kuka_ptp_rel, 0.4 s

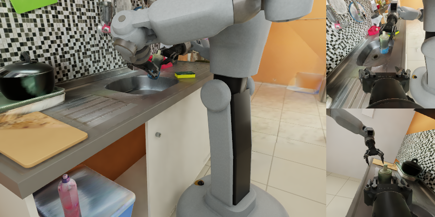R joints -42 74 -26 116 5 -21 -48, 222 257 154, -17 96 -24, 92 24 32, 49. L joints 155 -70 -104 -120 -40 -25 71, 149 391 129, 63 -57 -53, -77 -54 -33, 88. Camera -511 885 304, 69 -62 -37, -67 -74 0

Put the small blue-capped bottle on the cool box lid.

R: PTP_REL {A1 2.27, A2 3.32, A3 -3.47, A4 -2.21, A5 -0.59, A6 -0.74, A7 1.55}
R: GRIP(6.0)
L: PTP_REL {A1 -0.64, A2 2.65, A3 -0.82, A4 -2.12, A5 0.80, A6 2.74, A7 -0.54}
L: GRIP(88.1)
